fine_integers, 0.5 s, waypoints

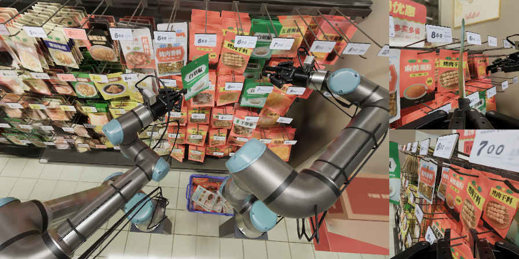R 524 -245 1396, 52 80 -30, 86 -49 16, 30. L 387 98 1391, 72 -69 -9, -69 -72 0, 1. Camera -129 43 1941, 53 1 -85, 5 -100 2
52425,-24483,139593,-18375,-12131,-14840,2957,38681,9762,139075,18589,-7433,17033,84

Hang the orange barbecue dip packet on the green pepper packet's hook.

56557,-23787,135358,-17861,-10133,-14435,2984,38673,9785,139079,18580,-7457,17034,0
